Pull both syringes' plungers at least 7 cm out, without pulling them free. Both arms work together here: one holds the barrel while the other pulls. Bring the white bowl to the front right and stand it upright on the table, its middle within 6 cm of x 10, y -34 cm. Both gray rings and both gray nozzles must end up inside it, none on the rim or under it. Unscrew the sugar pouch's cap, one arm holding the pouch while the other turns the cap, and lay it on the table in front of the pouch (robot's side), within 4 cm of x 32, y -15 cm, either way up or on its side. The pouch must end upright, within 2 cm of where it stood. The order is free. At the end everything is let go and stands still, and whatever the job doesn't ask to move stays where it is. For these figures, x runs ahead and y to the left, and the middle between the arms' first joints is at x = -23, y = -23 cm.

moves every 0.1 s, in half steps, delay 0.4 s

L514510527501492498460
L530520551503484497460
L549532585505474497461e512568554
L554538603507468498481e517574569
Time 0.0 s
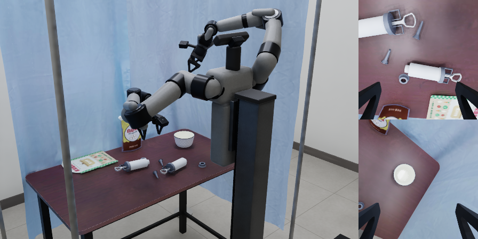C519 R513602740464584541528468590089e601538691 L464671671501600503427502432082e459617587

L558532617510466498500
L557530621510464498500
L566536618508466494500e535560592
L568536618508466494500e532540592
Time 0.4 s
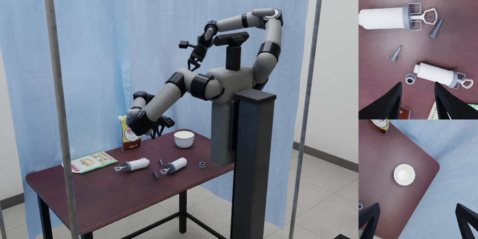C519 R513602740464584541528468590089e601538691 L472678685502600505439505421034e462627595

L559530620510466498500
L562528622511466496500
L571532617511468493500e548522598
L571532614509468492500e547506600
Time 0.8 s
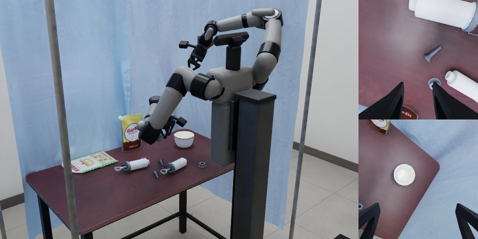C519 R513602740464584541528468590089e601538691 L483687707501600509462509408034e470641612

L553524599507472498500
L545512590508476496500
L540508565505484497500
L532508543504490498500e518488541
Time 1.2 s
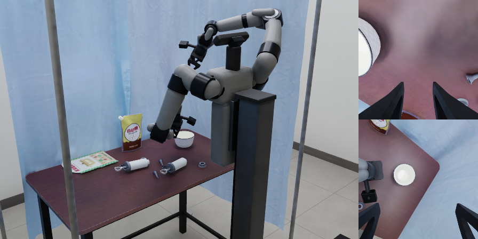C519 R513602740464584541528468590089e601538691 L495696730501599515486515402034e479646630

L520504520e503488521
L508500506
L502496504
L503498503
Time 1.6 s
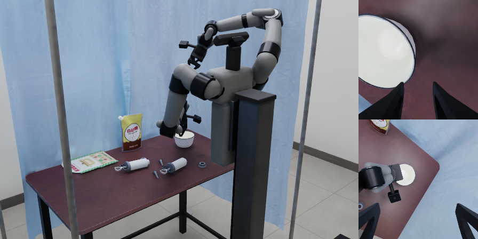C519 R513602740464584541528468590089e601538691 L501698744499598519500519402034e486646642

L504498501
L504498501
L504498501
L504498501
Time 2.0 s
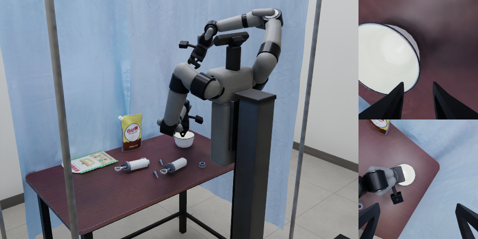C519 R513602740464584541528468590089e601538691 L501698744499598519500519402034e487646644

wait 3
L509524505
L515548510
L511560509
L503558505
L503536505
L499518504
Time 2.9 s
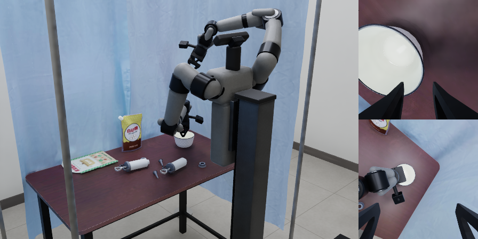C519 R513602740464584541528468590089e601538691 L503703746500598520501520402034e488646646

L499506504500502500466
L497504500500500500466
L496504499499500502481
L498504499499500502493
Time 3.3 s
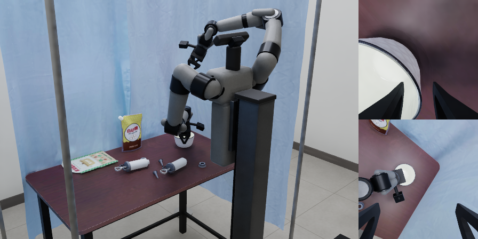C519 R513602740464584541528468590089e601538691 L504710747500598519501519402034e491646647

L498502499500500500492
L497504497499500502492
L496502499
L497502497
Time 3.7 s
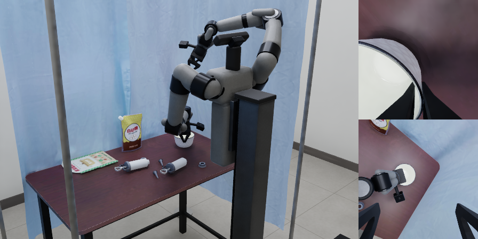C519 R513602740464584541528468590089e601538691 L504710747500598519501519402008e491646648

hold
hold
L500476494500502500492
L501452490
L507450461503512500492
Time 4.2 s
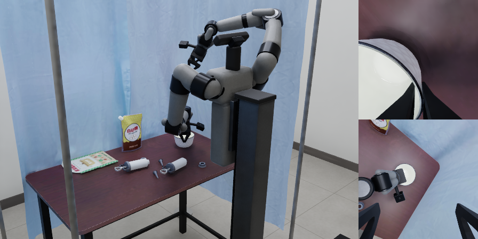C519 R513602740464584541528468590089e601538691 L504710747500598520501520402008e491647647

L513458441503520500492
L513482407500526500492
L510500386497528500492e435484409
L515502382497530500492e437474410
L513502388499530502492
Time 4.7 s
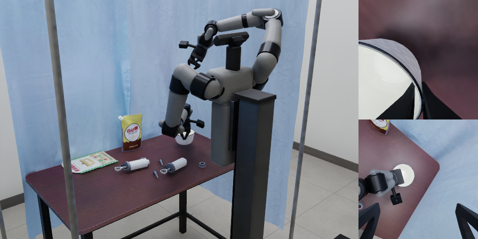C519 R513602740464584541528468590089e601538691 L505702741501598520494520402008e486647639

L506500419503522500492
L509508440503516500492
L510524466501510498492
L512534486503506497492
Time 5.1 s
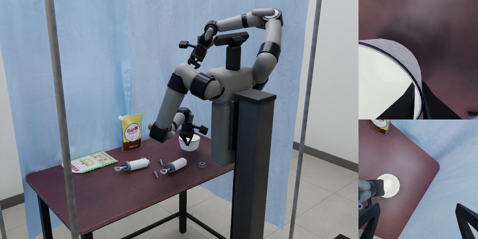C519 R513602740464584541528468590089e601538691 L508704715504598517473518405008e475644622

L507528501
L506520502
L508504506501502498522
L507500504501502498522
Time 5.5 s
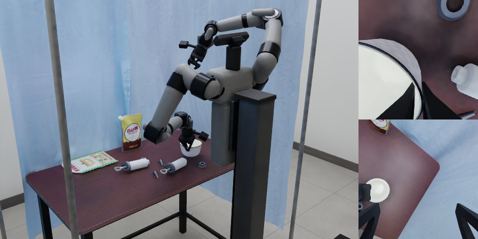C519 R513602740464584541528468590089e601538691 L509708709506598518467519407008e473642616

L506500500500502500517
L506498500
L504498501
L504498501
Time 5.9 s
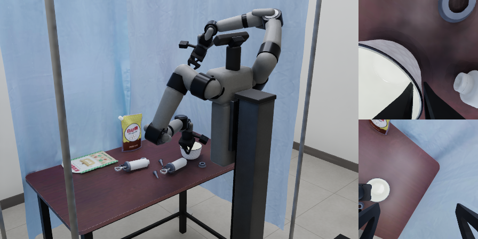C519 R513602740464584541528468590089e601538691 L509710709506598518467519407027e473643616

L503498503
hold
hold
hold
hold
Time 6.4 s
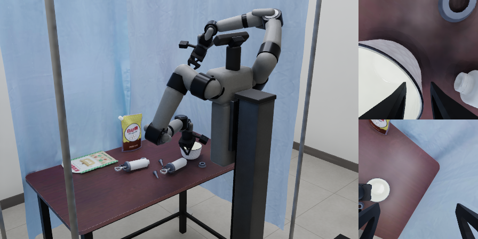C519 R513602740464584541528468590089e601538691 L509710710506598518467519408029e473643616

L502472491
L503440484
L511430478496500502525
L512444473492498504525
L527468465487498503514
L530482465486498504500
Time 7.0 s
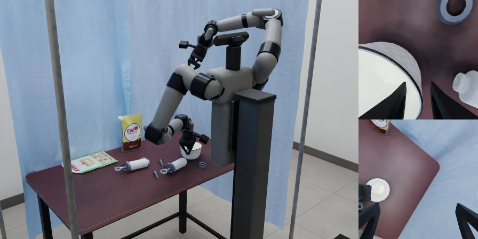C519 R513602740464584541528468590089e601538691 L510705708506598518466519408029e473642615

L541508461485500506500e498488522
L552524460485500506500e502492528
L536530470489500507500
L517526483492496506500
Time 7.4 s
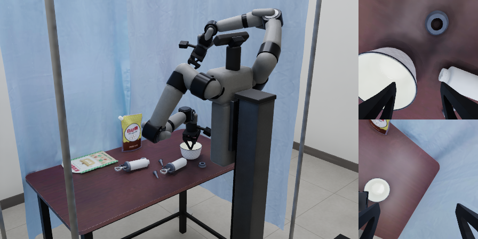C519 R513602740464584541528468590089e601538691 L515699701504600509466510406053e471640615

L506512492496496502500
L505504497e494492510
Le492488509
L495498503
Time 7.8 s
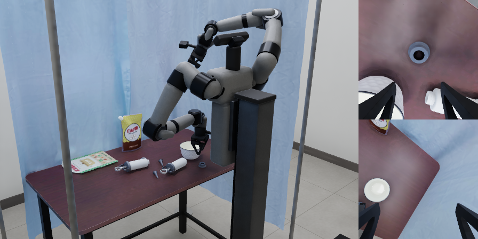C519 R513602740464584541528468590089e601538691 L523703695500600502466502406053e472640618

L496496505
L497498503
hold
hold
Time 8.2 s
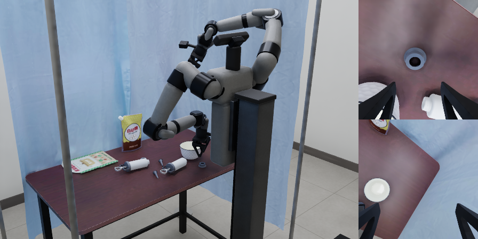C519 R513602740464584541528468590089e601538691 L524704693500600500465500406053e472640619

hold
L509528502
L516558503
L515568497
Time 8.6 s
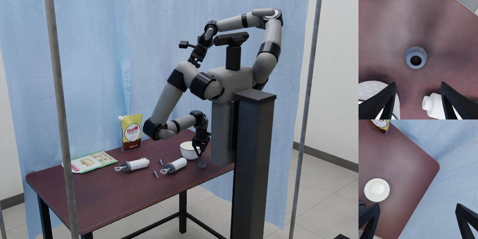C519 R513602740464584541528468590089e601538691 L524704694500600500466500406053e472640620

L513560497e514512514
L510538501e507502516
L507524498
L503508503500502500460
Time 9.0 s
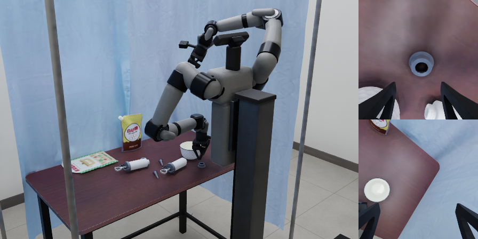C519 R513602740464584541528468590089e601538691 L525713694500600500468500405053e474642621

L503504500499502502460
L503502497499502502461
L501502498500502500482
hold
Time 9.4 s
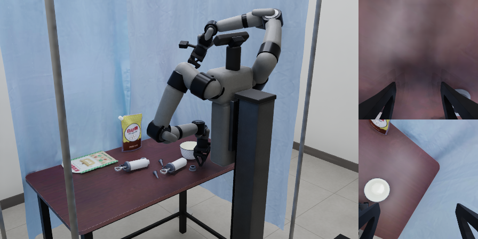C519 R513602740464584541528468590089e601538691 L526718694500600501467501406039e476643622

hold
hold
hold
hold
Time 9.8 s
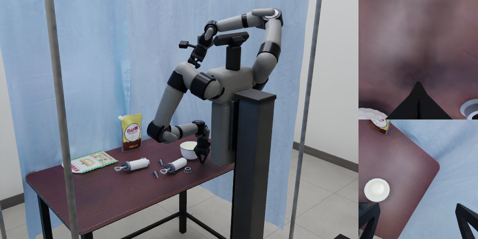C519 R513602740464584541528468590089e601538691 L526718695500600501467501406000e476643622

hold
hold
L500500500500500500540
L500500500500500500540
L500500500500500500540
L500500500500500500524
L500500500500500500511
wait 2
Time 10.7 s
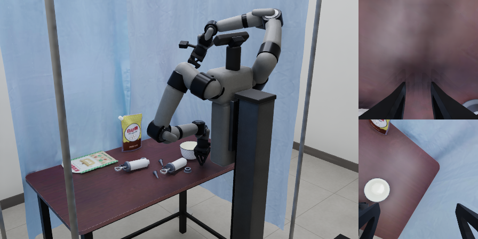C519 R513602740464584541528468590089e601538691 L526718695500600501466501406043e476643622

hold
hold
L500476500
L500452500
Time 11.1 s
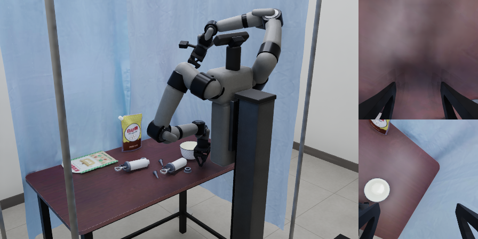C519 R513602740464584541528468590089e601538691 L526718695500600501466501406053e475642622

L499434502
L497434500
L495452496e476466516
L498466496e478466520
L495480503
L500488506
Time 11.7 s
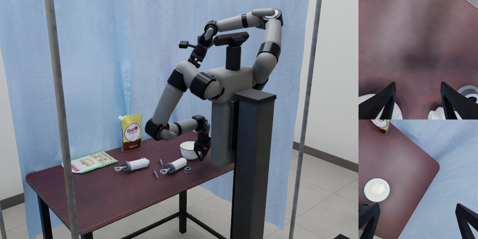C519 R513602740464584541528468590089e601538691 L526708695500600502465501406053e473639623

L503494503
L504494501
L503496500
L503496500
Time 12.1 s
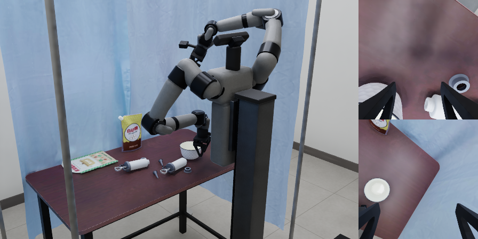C519 R513602740464584541528468590089e601538691 L525705694499600500465500406053e470635625

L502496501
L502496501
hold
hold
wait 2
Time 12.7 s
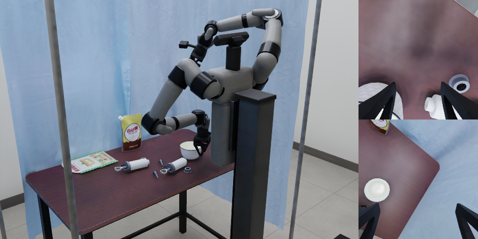C519 R513602740464584541528468590089e601538691 L526704694500600500466500406053e470635624

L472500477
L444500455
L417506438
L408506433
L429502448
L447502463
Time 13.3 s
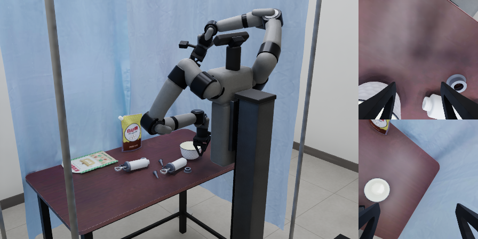C519 R513602740464584541528468590089e601538691 L523703690501600501466501406053e467632620

L478500486e491476489
L490498497e496486502
L496500502
hold
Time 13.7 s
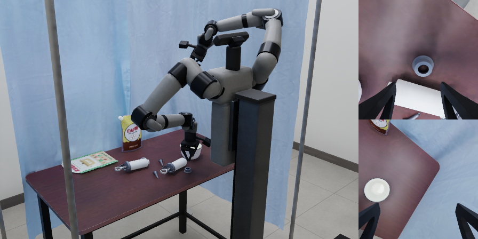C519 R513602740464584541528468590089e601538691 L509704680500600500466500406053e462623609

hold
hold
hold
hold
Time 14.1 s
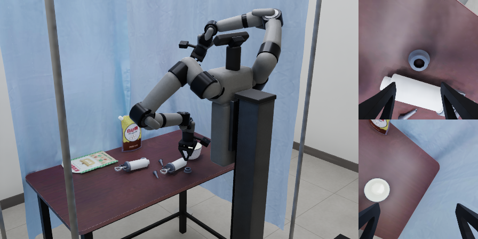C519 R513602740464584541528468590089e601538691 L508703680500600501466501406053e461622608

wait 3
L500532497
L500560497
L502570494
L507560498
L506536502
L503520503
L500508506502500501460
L498504506500500503460
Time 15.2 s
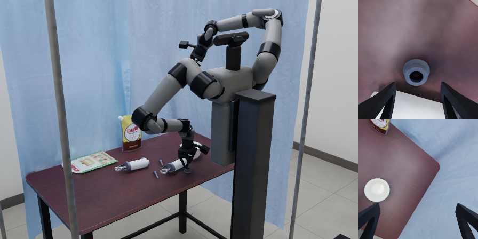C519 R513602740464584541528468590089e601538691 L507716679500600500466500406053e463625609

L499500502500500503461
L497500500502500501470
L497500500500500500470
L498500499500500500470
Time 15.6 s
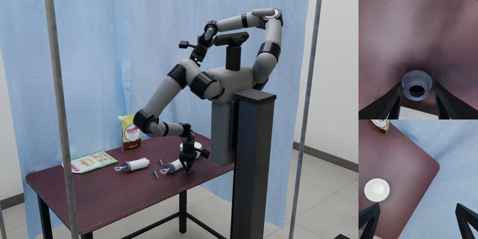C519 R513602740464584541528468590089e601538691 L508718679500600500466500406031e464628610

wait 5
L499470502
L499438504
L507416535500504500490
L511414562500508500490
L521432599503512500490
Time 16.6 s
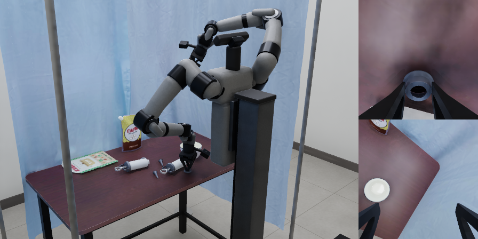C519 R513602740464584541528468590089e601538691 L508718679500600500466500406031e463627610

L532446626504516498490
L535464629501518498490
L532470624500516500490
L532488602501514498490
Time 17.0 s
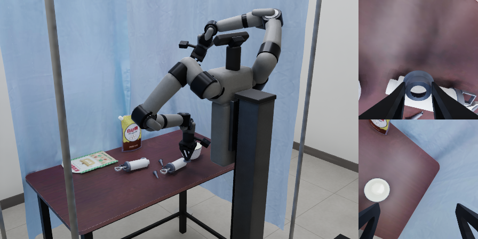C519 R513602740464584541528468590089e601538691 L509702689499600500463500407031e463625617

L530506583501512498490e531492581
L521544546500508497490e527498554
L512566526
L512568507
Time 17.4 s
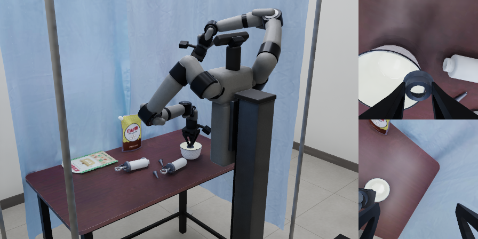C519 R513602740464584541528468590089e601538691 L513697714499600501454501411031e468628634

L513566497
L513538503
L513520506
L510506506501502498514
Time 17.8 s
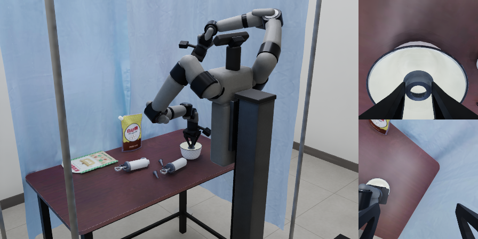C519 R513602740464584541528468590089e601538691 L514709719499600500452500412031e473630642

L509500505501502498514
L510498503501502498512
L509498505
L509498505
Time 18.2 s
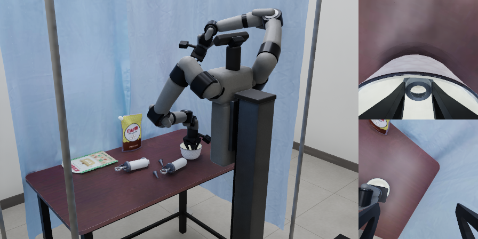C519 R513602740464584541528468590089e601538691 L514715719499600500452500412031e475633643

L509498505
L506500502
hold
hold
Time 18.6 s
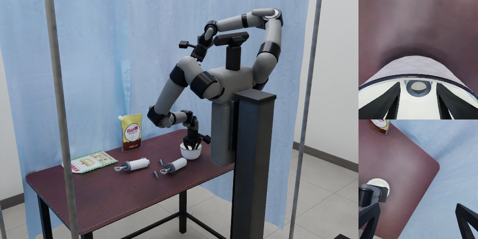C519 R513602740464584541528468590089e601538691 L515715720499600500452500412043e475633643

hold
hold
hold
L500468500
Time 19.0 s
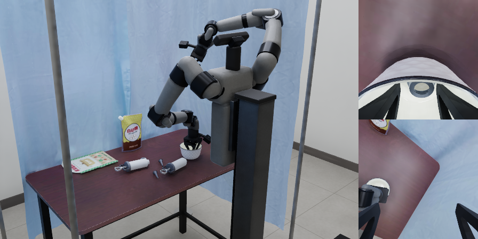C519 R513602740464584541528468590089e601538691 L515715720500600501451500413043e475632643

L500438500
L486416498
L464418496
L421450486499496504511
L393478481497496503511
L370502472497498503506
L360510471e462458458
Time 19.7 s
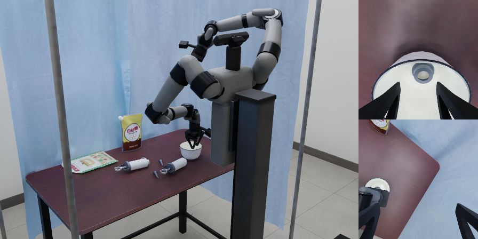C519 R513602740464584541528468590089e601538691 L515702719501600501449501414043e471628641

L355512470
L356508473
L362506475
L364508472
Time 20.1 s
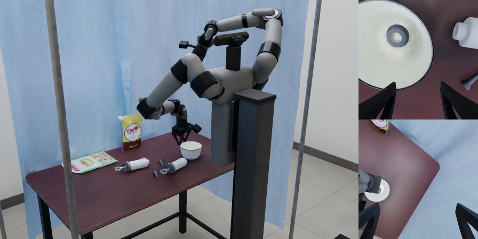C519 R513602740464584541528468590089e601538691 L490701714500600501449501414053e463620633

L384506476
L400502482
L432500490
L450498494e500506500
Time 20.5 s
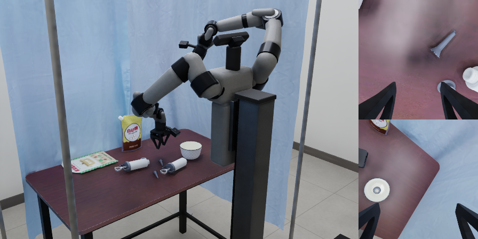C519 R513602740464584541528468590089e601538691 L463703709500600500450500413053e459615629

L480496502e500508500
L493498502
L501504498
hold
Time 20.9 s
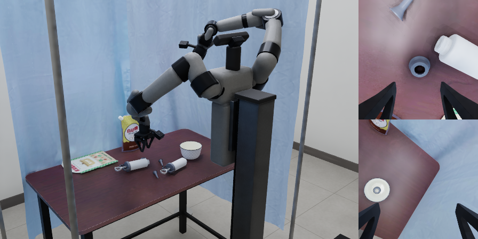C519 R513602740464584541528468590089e601538691 L450703707499600500450500413053e458614628

hold
hold
hold
L501530496500516500500
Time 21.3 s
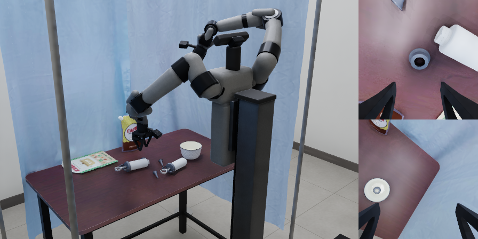C519 R513602740464584541528468590089e601538691 L450703708499600501451501413053e459615629

L504560493498534499500
L511570493498524496500
L515558504500512497500
L509534511504504498500
L508520509
L500506506503500500460
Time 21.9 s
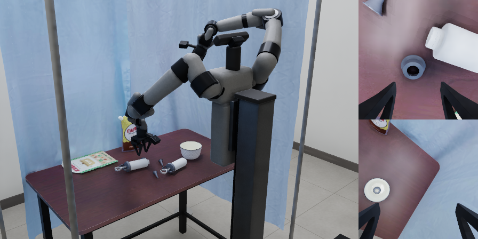C519 R513602740464584541528468590089e601538691 L449713704499600498438498422053e461618633

L499500504501500498460
L500498506501500498462
L500498506501498498470
L500498506503498500470
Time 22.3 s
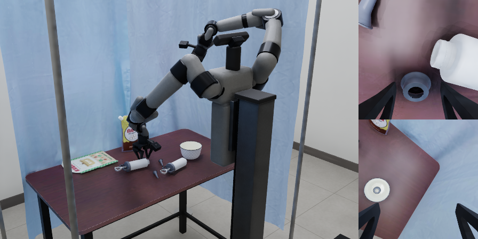C519 R513602740464584541528468590089e601538691 L450718706499600500436499423039e463622636

L500498503502500501470
hold
hold
hold
